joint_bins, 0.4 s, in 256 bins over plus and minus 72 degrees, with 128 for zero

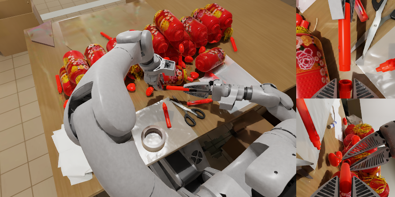R joints -131 -27 47 -151 -13 26 42, 390 -160 95, 75 63 -19, 23 1 97, 20. L joints -58 16 137 -93 -62 -8 -54, 477 -76 85, 3 -36 -93, -66 69 -29, 23. Camera 55 287 749, 48 -33 -81, -56 -83 0

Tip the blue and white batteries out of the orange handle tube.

129 127 126 127 127 126 128 0 128 128 128 128 128 128 128 0
